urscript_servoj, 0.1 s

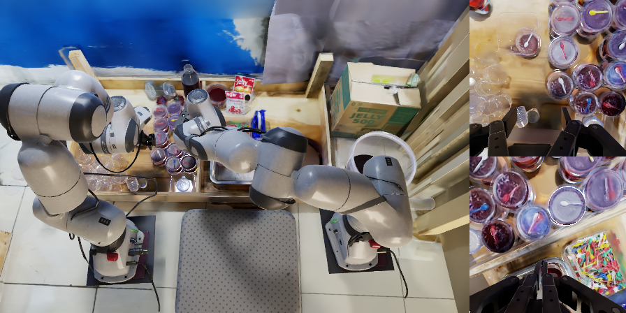R joints 86 61 -39 -93 52 134 -40, 398 110 136, -1 1 -100, 89 -45 -2, 5. L joints -21 13 8 -161 -11 174 -4, 360 362 191, 2 1 -100, 2 -100 0, 67. Camera -256 6 1489, 40 -1 -92, -5 -100 -1
servoj([1.5088, 1.0622, -0.6761, -1.6227, 0.9096, 2.3401, -0.7015]) # right
rq_move(239) # right
servoj([-0.3714, 0.2262, 0.1464, -2.8091, -0.1986, 3.0447, -0.0668]) # left
rq_move(61) # left

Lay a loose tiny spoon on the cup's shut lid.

servoj([1.5961, 1.0317, -0.6972, -1.6660, 0.8826, 2.3394, -0.6039]) # right
rq_move(255) # right
servoj([-0.2868, 0.2064, 0.1613, -2.7545, -0.1792, 2.9491, 0.0369]) # left
